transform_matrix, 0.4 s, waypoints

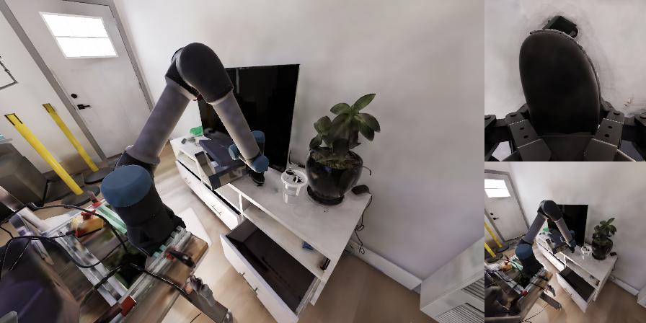R 572 -139 530, 14 11 -98, -58 81 1, 62. Camera -124 -470 1128, 72 44 -54, 48 -87 -7
matrix: -0.800 -0.584 0.135 0.572 -0.573 0.812 0.111 -0.139 -0.175 0.011 -0.985 0.530; gripper: 0.062

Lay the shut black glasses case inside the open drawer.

matrix: -0.800 -0.583 0.143 0.562 -0.573 0.812 0.109 -0.152 -0.180 0.005 -0.984 0.542; gripper: 0.023
